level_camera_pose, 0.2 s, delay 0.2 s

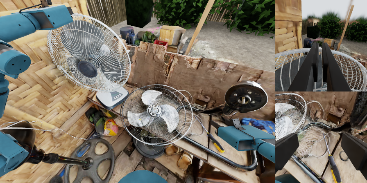R 394 502 193, -3 64 77, 100 1 4, 69. L -288 56 498, 24 1 97, 97 -3 -24, 5. Camera 727, -5 76 65, 100 7 0
R599626298497564577600501504069 L428514375524501597597497476005

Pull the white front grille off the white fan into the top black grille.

R599626298497564577600501504068 L424513378523498597597496477000
